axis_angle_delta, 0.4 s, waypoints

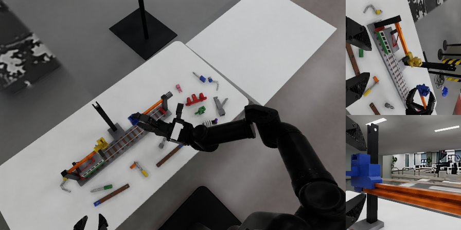R 627 -107 165, 89 46 0, 0 0 -100, 77. L 394 227 270, 67 -49 -56, -59 -81 1, 38. Camera 242 6 1053, 28 -27 -92, -69 -72 0

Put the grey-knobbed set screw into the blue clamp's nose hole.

right position: -3.1 -1.6 0.1; rotation: 0.33 0.45 0.83 0.2; gripper: 7.8
left position: 0.0 0.0 0.0; gripper: 3.8
